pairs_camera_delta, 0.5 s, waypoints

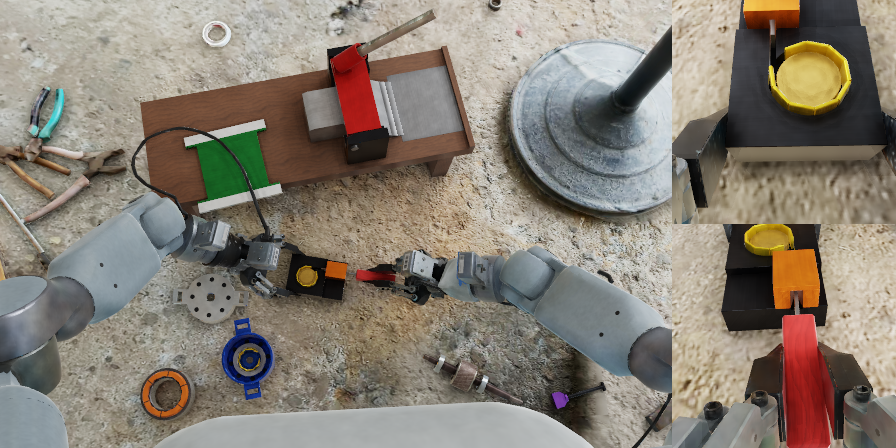R 59 94 1192, -83 3 56, 16 -94 29, 18. L -65 93 1208, 75 30 59, -17 95 -28, 70. Camera 1197, 0 -29 -96

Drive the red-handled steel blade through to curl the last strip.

R: position x=+34 y=+5 z=-2 rotation rx=+0.0 ry=+0.0 rz=+0.0 grip=-18 | L: position x=-3 y=+7 z=+4 rotation rx=-0.5 ry=-0.9 rz=+0.3 grip=-41
